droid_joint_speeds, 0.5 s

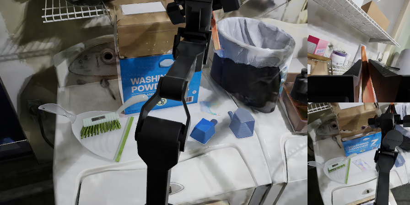R joints -29 96 85 29 -4 -22, 472 -244 433, 87 -39 31, -49 -79 37, 9. Camera -249 49 681, 74 -15 -65, -20 -98 0

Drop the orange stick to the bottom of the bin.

[-0.38, 0.99, 1.07, 0.51, -0.04, 0.15, 1.00]
